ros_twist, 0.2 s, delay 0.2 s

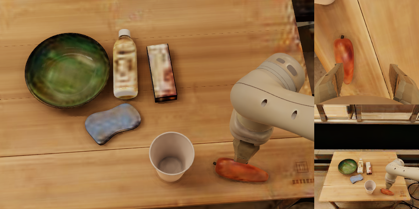R 463 -210 68, 0 0 -100, 93 -37 0, 103. Camera 143 18 1069, 39 -4 -92, -11 -99 0

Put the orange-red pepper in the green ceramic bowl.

twist: {linear: {x: -0.056, y: 0.011, z: -0.010}, angular: {x: 0.00, y: 0.01, z: 0.08}}
gripper: {position: 0.102}
